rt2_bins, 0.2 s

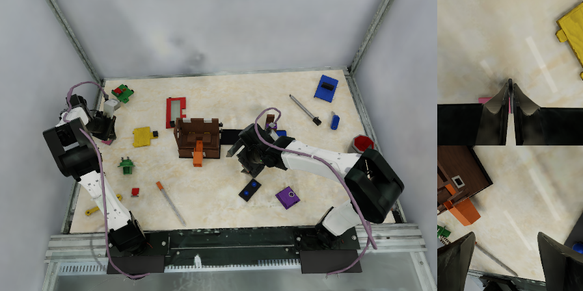R 254 -33 93, 46 29 -84, -55 -64 -53, 75. L 431 459 18, 45 -28 -85, -48 -88 3, 4. Camera -194 7 963, 51 2 -86, -2 -100 -4

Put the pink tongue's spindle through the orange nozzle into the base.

0 128 128 128 128 128 128 45 127 127 146 126 129 128 255
